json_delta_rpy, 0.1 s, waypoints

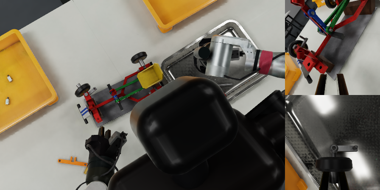R 286 -323 54, 25 -15 -96, -84 46 -29, 14. L 234 124 84, 72 -45 -53, -70 -47 -54, 16. Camera 89 63 1285, 15 -9 -98, -53 -85 0

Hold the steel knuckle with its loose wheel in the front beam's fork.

{"right": {"position": {"x": 1.3, "y": -0.9, "z": -3.4}, "rotation": {"roll": -0.2, "pitch": 0.3, "yaw": -0.3}, "grip": 0.00}, "left": {"position": {"x": -0.5, "y": 0.2, "z": -0.8}, "rotation": {"roll": -0.1, "pitch": 0.4, "yaw": 0.4}}}
